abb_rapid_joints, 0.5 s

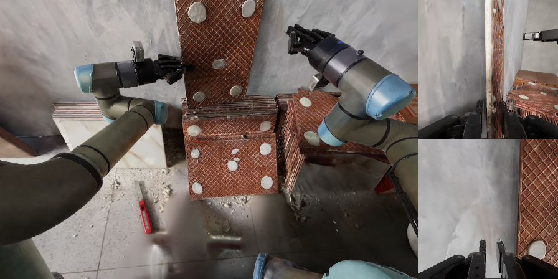R joints 67 -92 109 -191 -51 -4, 650 -252 564, 95 29 -9, -30 96 0, 17. L joints 76 -61 89 -196 -147 -173, 674 50 436, 32 -94 -11, -94 -33 6, 22. Camera 126 26 858, 52 -6 -85, -6 -100 3
T_ROB_R: MoveAbsJ [67.4,-91.9,109.2,-191.2,-50.9,-3.5], vmax, fine, tool0;
T_ROB_R: g_MoveTo 16.6;
T_ROB_L: MoveAbsJ [76.1,-61.1,88.7,-196.4,-146.7,-173.1], vmax, fine, tool0;
T_ROB_L: g_MoveTo 22.1;

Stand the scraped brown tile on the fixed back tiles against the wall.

T_ROB_R: MoveAbsJ [66.1,-93.8,110.1,-190.2,-49.6,-3.7], vmax, fine, tool0;
T_ROB_R: g_MoveTo 45.6;
T_ROB_L: MoveAbsJ [77.8,-63.2,91.4,-197.2,-146.3,-173.2], vmax, fine, tool0;
T_ROB_L: g_MoveTo 24.3;
